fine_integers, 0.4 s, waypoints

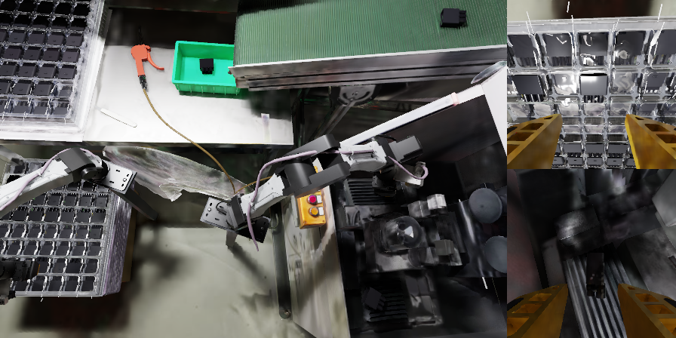R 259 -652 84, 4 -58 -81, -100 -5 -1, 48. L -371 412 -219, 4 -1 -100, -29 96 -2, 62. Camera -161 -247 956, 34 2 -94, 32 -94 10
25890,-65181,8395,19203,-18277,6308,4801,-37071,41248,-21934,-4570,30726,-172,6219

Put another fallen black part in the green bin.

25633,-65945,4959,19513,-18464,5719,4722,-37082,41249,-21936,-4590,30742,-156,6306
